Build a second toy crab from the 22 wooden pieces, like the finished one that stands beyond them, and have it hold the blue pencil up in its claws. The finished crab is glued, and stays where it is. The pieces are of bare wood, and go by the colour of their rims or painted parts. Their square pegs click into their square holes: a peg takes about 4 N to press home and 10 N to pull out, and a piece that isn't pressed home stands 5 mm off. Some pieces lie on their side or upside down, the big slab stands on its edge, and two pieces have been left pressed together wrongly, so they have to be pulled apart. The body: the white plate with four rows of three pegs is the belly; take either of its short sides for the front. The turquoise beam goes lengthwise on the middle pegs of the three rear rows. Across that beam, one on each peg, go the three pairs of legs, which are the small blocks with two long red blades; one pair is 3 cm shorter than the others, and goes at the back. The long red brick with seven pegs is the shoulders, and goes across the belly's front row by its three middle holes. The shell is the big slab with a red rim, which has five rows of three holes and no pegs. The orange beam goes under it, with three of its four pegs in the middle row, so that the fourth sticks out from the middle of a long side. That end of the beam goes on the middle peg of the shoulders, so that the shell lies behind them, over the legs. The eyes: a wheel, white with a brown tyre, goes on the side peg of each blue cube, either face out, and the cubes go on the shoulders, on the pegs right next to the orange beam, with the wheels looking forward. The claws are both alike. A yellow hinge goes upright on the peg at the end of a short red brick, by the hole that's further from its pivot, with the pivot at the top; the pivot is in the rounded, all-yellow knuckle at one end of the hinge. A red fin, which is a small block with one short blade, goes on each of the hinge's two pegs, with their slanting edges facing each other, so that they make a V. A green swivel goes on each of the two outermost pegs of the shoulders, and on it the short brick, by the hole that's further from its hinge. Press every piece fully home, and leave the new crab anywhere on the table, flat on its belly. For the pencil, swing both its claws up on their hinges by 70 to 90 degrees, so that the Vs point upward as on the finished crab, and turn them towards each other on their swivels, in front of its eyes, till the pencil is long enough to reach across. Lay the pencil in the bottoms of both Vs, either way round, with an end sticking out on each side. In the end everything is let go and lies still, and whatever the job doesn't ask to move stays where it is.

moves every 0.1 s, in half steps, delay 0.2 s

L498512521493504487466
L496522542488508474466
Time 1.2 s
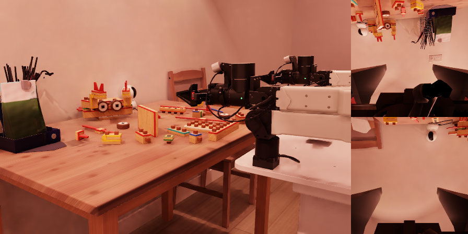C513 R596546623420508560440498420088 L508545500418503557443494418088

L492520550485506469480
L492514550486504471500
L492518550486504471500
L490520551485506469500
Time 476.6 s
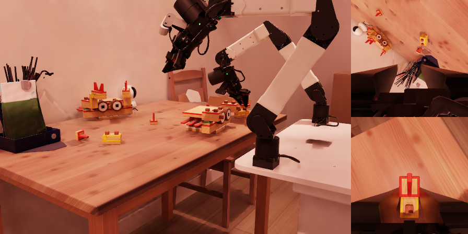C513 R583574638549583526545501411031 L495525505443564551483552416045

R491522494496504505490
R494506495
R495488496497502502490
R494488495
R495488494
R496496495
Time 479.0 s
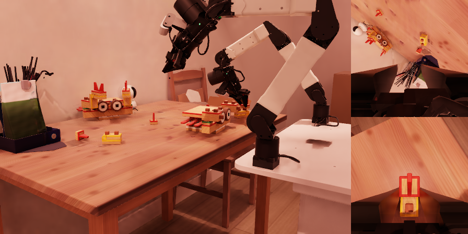C513 R582574638548584526545501411031 L495525505443564551483552416045

R493522493495504504490
R493522493495504504490
R493522493495504504490
R493522493495504504490
R493522493495504504490
R493522493495504504490
R493522493495504504490
R493522493495504504490
R493522493495504504490
R493522493496504505490
R494506495495504504490
R496488495497502502490
R494488495
R498488494
R496494495
R496500495
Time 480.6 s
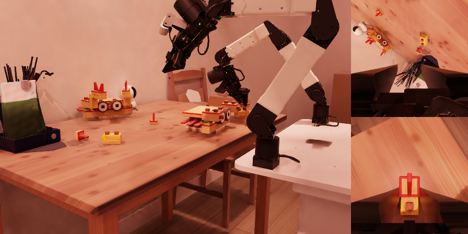C513 R582573637548584524544501410031 L495525505443564551483552416045

R495504496
R495508496
R495508496
R495510496
R495510496
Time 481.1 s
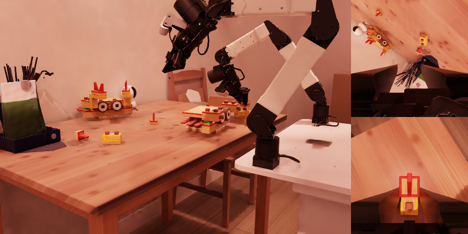C513 R582573637548584524544501410031 L495525505443564551483552416045

R496510495
R496510495
R495512496
R495512496
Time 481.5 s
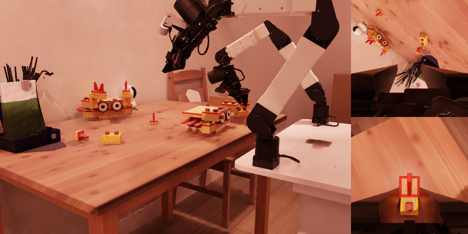C513 R582573637548584525544501410031 L495525505443564551483552416045

R495514496
R495514496
R495516496
R494520495
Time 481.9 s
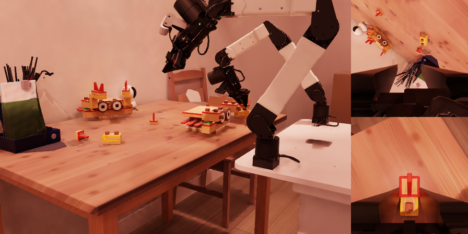C513 R582574637548584525544501410031 L495525505443564551483552416045

R493522493497502502490
R494516495
R494512495
R491512494
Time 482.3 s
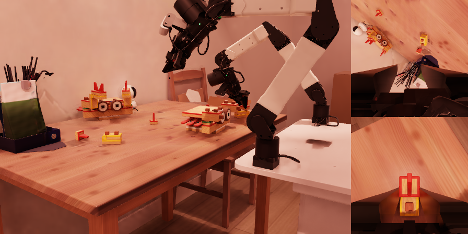C513 R582576637548584525544501410031 L495525505443564551483552416045

R493512493
R494512495
R494512495
R493512493
R495508494
R495506494
R495504494
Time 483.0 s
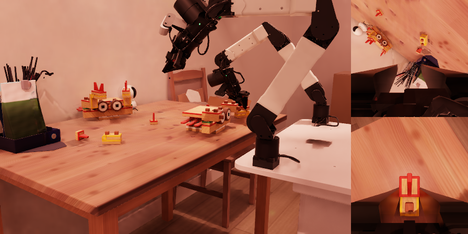C513 R582577637548584524544501410031 L495525505443564551483552416045

R495504494
hold
hold
R499504498
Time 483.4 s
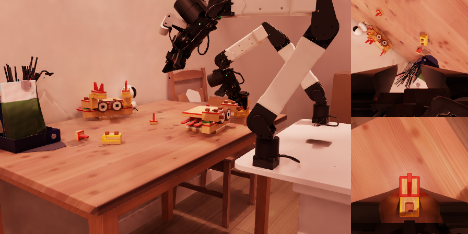C513 R582577637548585523543500410031 L495525505443564551483552416045

R499508498
R499508498
R496508498
R500502500
R501498502502500499490
R503498500502500499516
R503498500502500499516
R504496505503498498511
R509488513506498495500
R512488516508498494500
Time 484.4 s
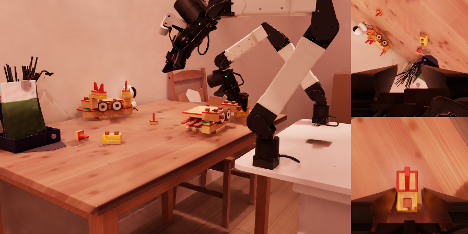C513 R580579635546586521543499410045 L495525505443564551483552416045

R512488516508498494500
R511488512506498495500
R494464502
R476440490
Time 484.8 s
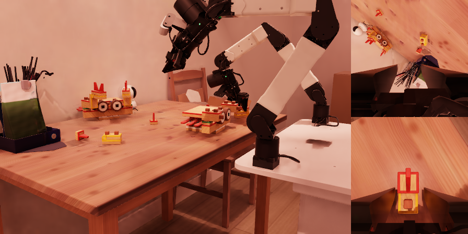C513 R581578636547585523543500410045 L495525505443564551483552416045

R464446494503508508500
R463468500501518514500
R463490510501526522500
R461498514500530524500
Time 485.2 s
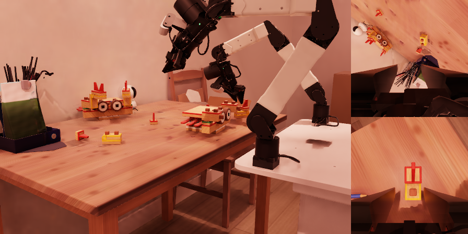C513 R575569636543587523539504408045 L495525505443564551483552416045

R456502517500532527482
R452504520499532530482
R451504521501530532490
R450504519501530532500
